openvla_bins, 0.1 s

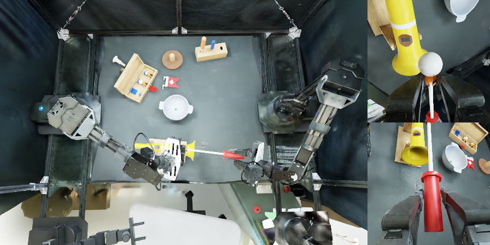R 179 122 850, -79 -21 58, 8 -97 -24, 22. L -1 103 868, 31 -25 92, 9 -95 -30, 14. Camera 1058, 1 -21 -98

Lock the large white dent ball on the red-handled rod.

130 128 128 128 128 128 0 128 128 128 128 128 128 0
